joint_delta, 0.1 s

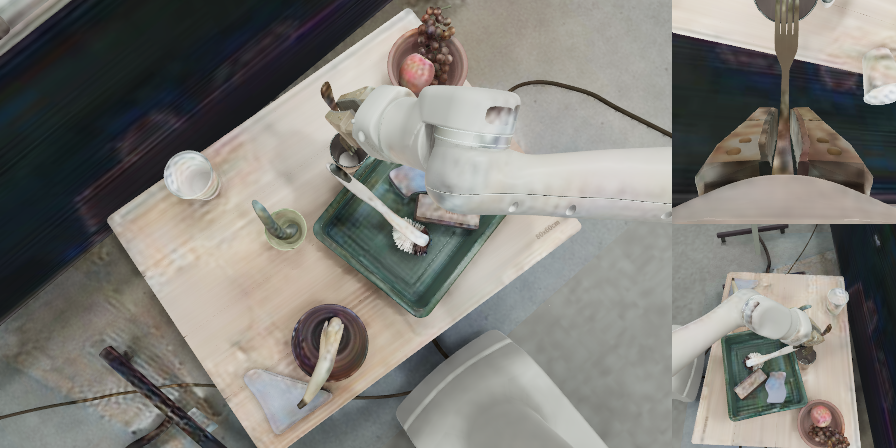R joints -25 48 67 78 -68 48 -139, 714 -107 249, 63 15 -76, -24 97 0, 10. Camera 535 35 888, 8 -5 -100, -63 -78 -1

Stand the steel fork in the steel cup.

R501501501501500501499490
